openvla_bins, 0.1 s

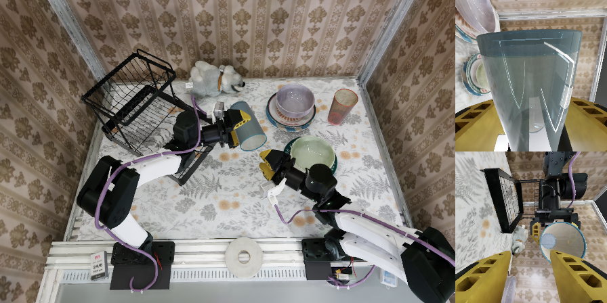R 108 27 838, -79 -47 38, -7 -55 -83, 56. L 56 -77 838, 97 -23 11, -2 -50 -86, 75. Camera 948, -3 -50 -87

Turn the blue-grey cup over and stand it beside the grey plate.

124 124 129 128 127 128 146 128 128 128 128 128 128 144
